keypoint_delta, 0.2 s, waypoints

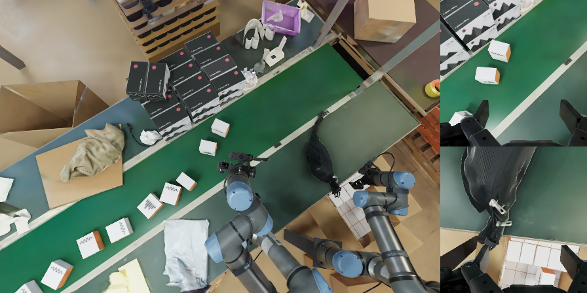R 768 1271 122, -12 99 12, 75 1 66, 87. L 68 931 153, 4 88 48, 99 3 -13, 88. Camera 1877, 0 97 24, 100 0 0

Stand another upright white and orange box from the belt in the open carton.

R426497530492497500489496516
